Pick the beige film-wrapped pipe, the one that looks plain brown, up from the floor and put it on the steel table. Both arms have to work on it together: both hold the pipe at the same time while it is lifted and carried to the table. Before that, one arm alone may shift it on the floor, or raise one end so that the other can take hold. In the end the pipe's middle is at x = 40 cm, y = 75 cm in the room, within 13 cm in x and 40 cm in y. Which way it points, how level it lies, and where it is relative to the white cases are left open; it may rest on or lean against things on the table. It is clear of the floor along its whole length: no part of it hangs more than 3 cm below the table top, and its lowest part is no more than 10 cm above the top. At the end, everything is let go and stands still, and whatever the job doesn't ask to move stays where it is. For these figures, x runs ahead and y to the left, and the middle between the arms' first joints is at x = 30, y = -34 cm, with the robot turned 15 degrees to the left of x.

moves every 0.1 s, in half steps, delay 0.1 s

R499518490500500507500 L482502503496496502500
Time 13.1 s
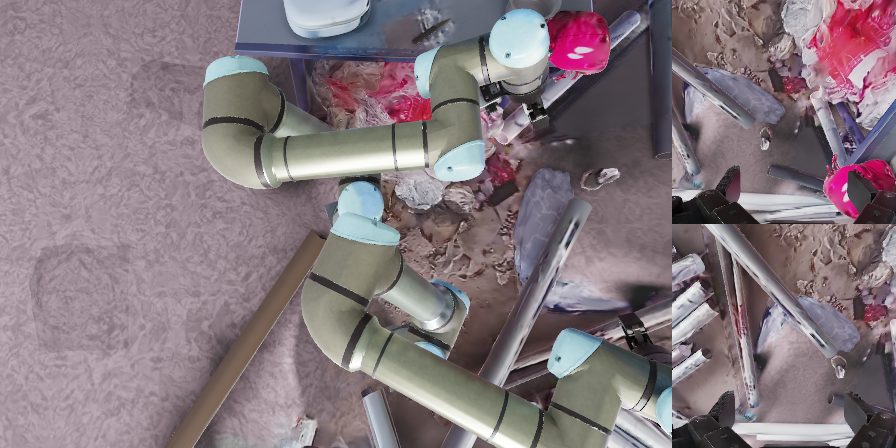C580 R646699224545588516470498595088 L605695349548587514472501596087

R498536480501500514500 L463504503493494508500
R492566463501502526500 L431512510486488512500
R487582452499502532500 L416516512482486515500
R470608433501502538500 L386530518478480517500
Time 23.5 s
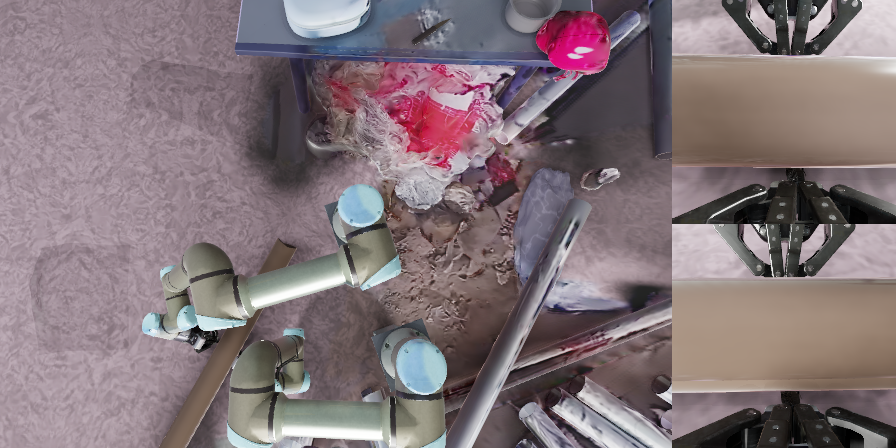C580 R405912196449581529549499587000 L386911206551581472452500412000

R497498501 L505502499
R497498501 L505502499
R497498501 L505502499
R497498501 L504502500
R497498501 L504502500
R497498501 L505502499
R511492493 L489494507
R526484483 L474488517
R554468469496504500500 L450472537498504499500
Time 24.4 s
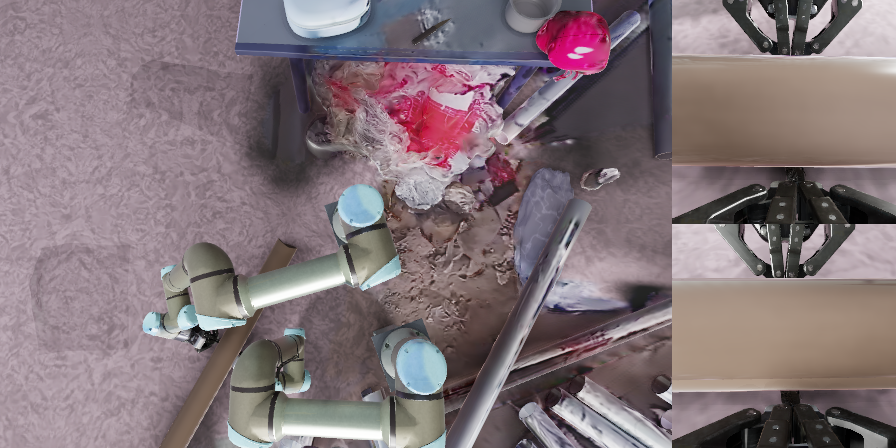C580 R407910194449581529549500587000 L384910207552581471452500412000

R567458463494508499500 L438462553
R584436462489518498500 L430438582499512497500
R589420465487524499500 L429422599498516496500
R584404476480534498500 L448412621496524495500
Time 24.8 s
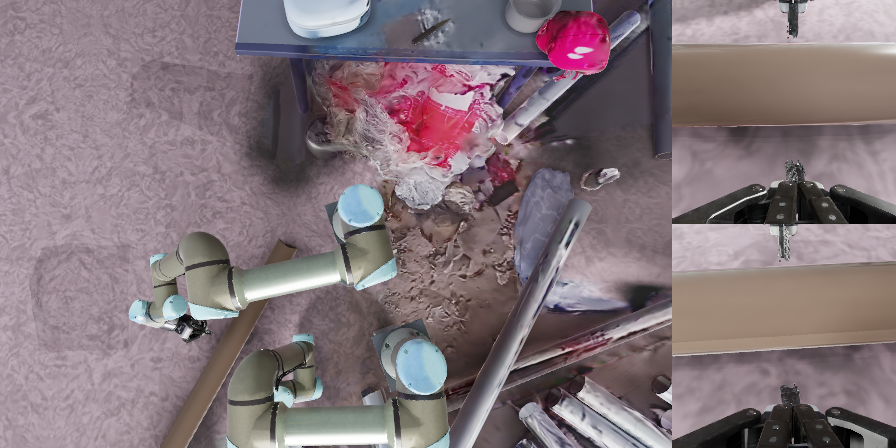C580 R422900188452583529557504582000 L373901221552579468446501416000

R575402484478538498500 L470414624494526494500
R559398498474546496500 L495412628495530492500
R552396503473548495500 L512414628493532491500
R535390516473554495500 L534416626492536490500
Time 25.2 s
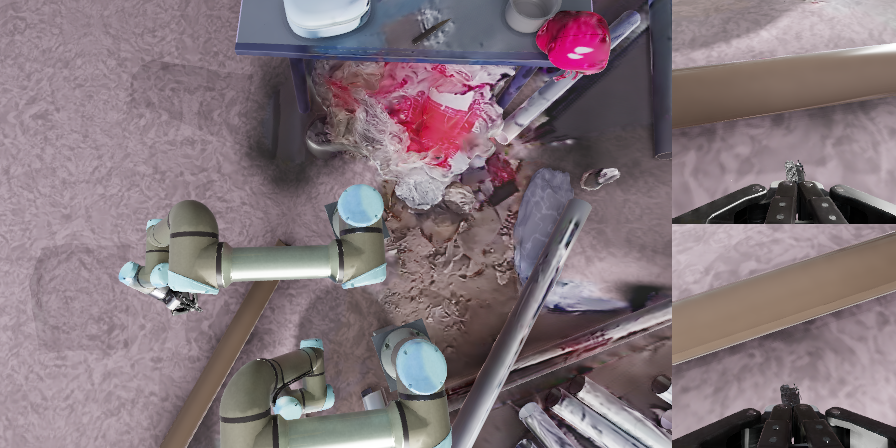C580 R434881187462589527577514562000 L371885244549575456432501427000

R526390523473554495500 L545420623492536490500
R512390531472558497500 L559428619492538490514
R507390535470558496500 L567434617492538490505
R500392539470560496500 L578448619491542492511
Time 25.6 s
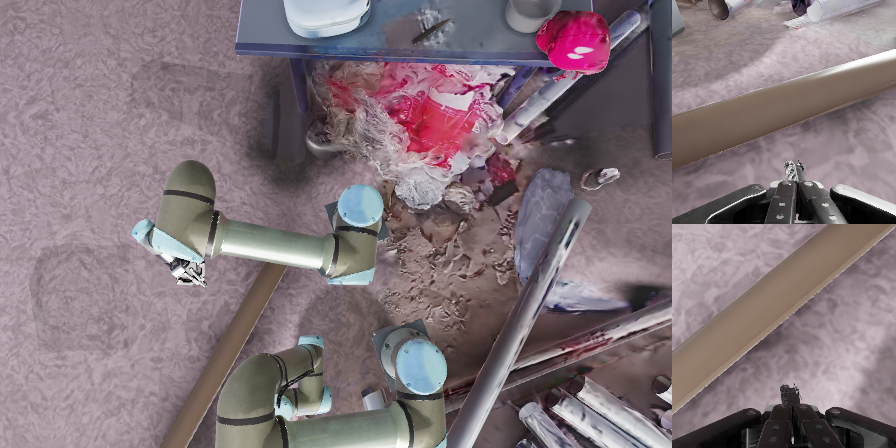C580 R437861191474594522594520528000 L382872266541569441416503445012

R498392543472558497500 L579456620491542492500
R496394542472558500500 L582470624492542493512
R498394543472558500500 L584476625492542493506
R498394543471560501500 L587484623494542494513
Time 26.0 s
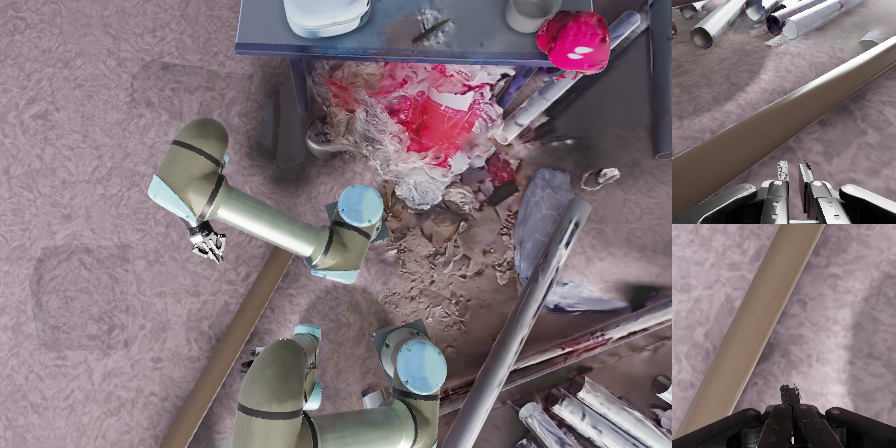C580 R437841199481597512597520488000 L398866288527564428405505469017

R497392545471562501500 L587488620494542494507
R497390545471564501500 L580494611497540493513
R498388546471564501500 L576498606498538492507
R498386546471562501500 L565502593499534490507
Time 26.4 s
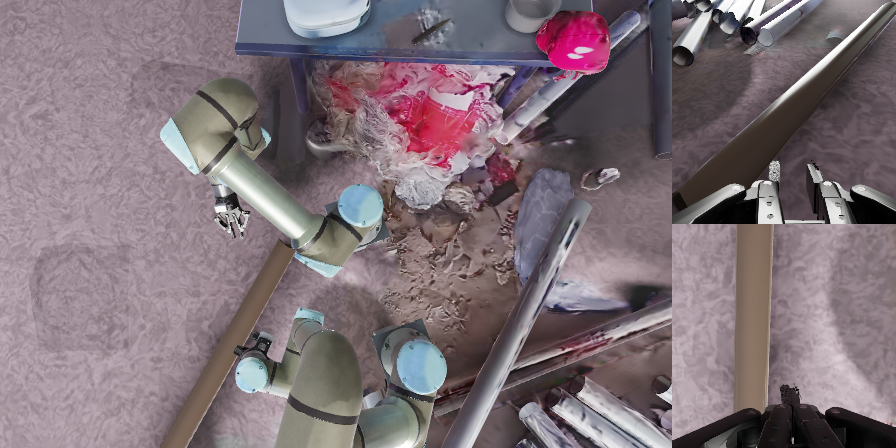C580 R436821208483599501584514447000 L414865309510560421401509495031

R500386547470562503500 L557504588501530487500
R497384547470564503500 L546514574502526485500
R499384548470564503500 L544522566504522481500
R498382550471564501500 L548536548509520485500
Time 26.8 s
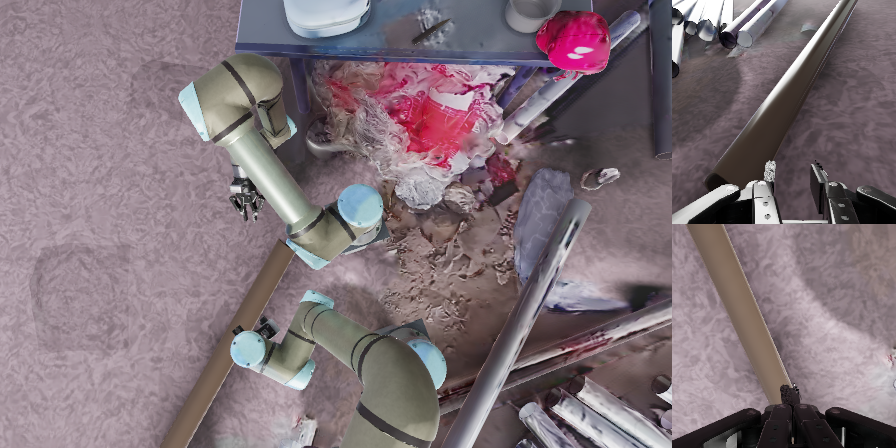C580 R436800216480597489555502417000 L423867323501560420403519512031

R500382551470562503500 L554544535514520485500
R501384549473560502500 L561550507518522490500
R503388546473558502500 L566550491520522491500
R503398542476552502500 L565540474522522495500
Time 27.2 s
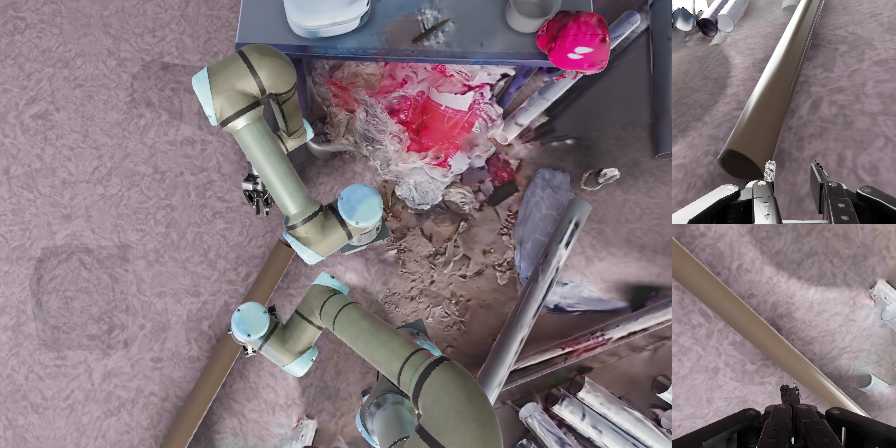C580 R437778225473594481520486403000 L434875326496569427407524528031

R502406539476548504500 L560532471521520496500
R503408537477546503500 L551522465520520498500
R504406540476548502500 L547518465519518500500
R505410538476546502500 L535520472516514500500
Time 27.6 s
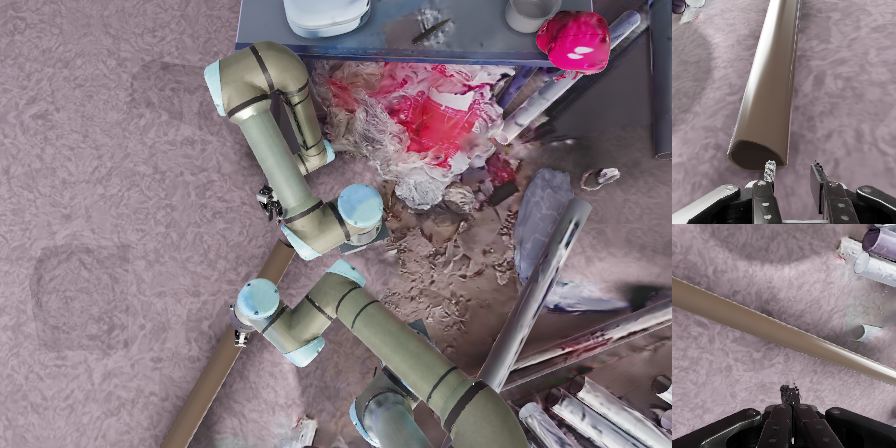C580 R437761232465591476490471405000 L443880320488578438412520542031

R504416535477544503500 L527524479513512501500
R505434526483534501500 L514528488507506500500
R504448521487526502500 L510528492
R503474511493512500500 L503518499
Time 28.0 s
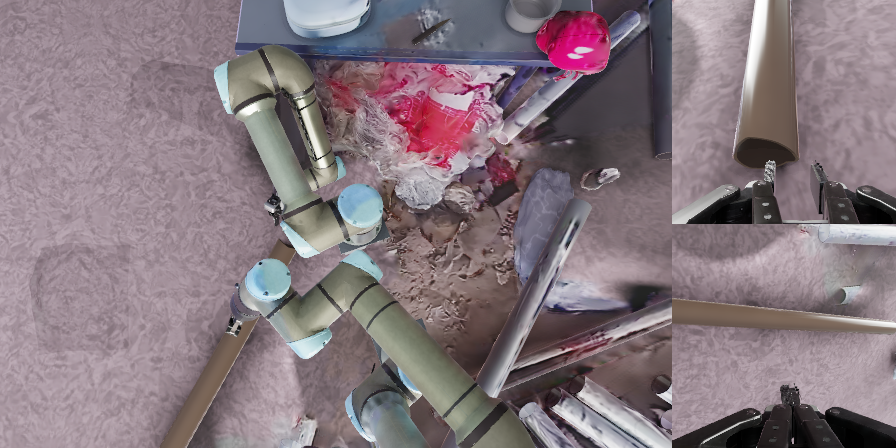C580 R438748237458587475469460414000 L447885317485581443414518547031

R500488504497506501500 L502508501
hold
hold
hold
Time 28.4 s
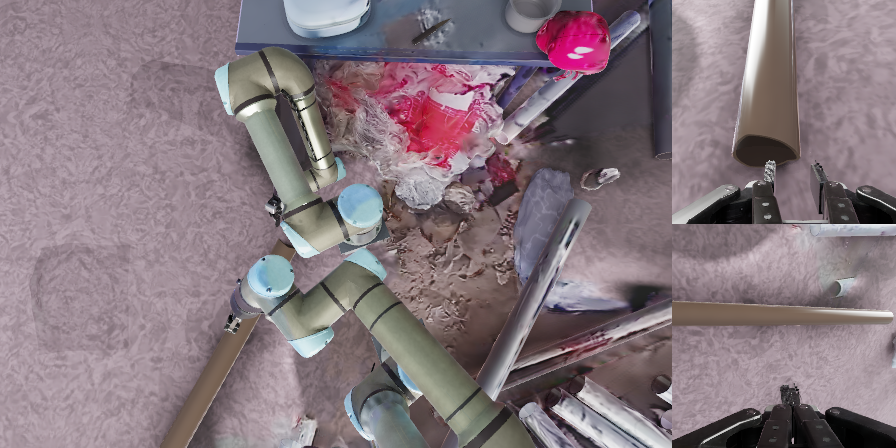C580 R438746238457587475467459415000 L447886317486581443414518547031

hold
L500512500
L500526500
L500548496
L501560494
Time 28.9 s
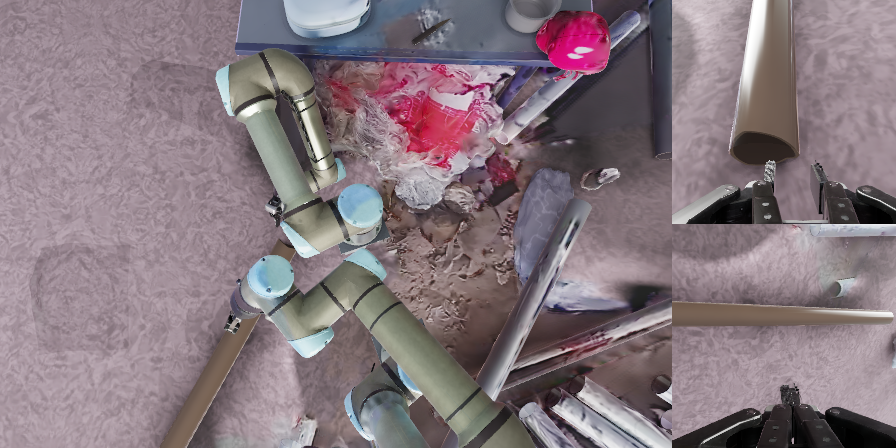C580 R438746238457587475467459415000 L447889317485581443414518547031

L499568490502500501500
L498568487
L493562477
L488560469
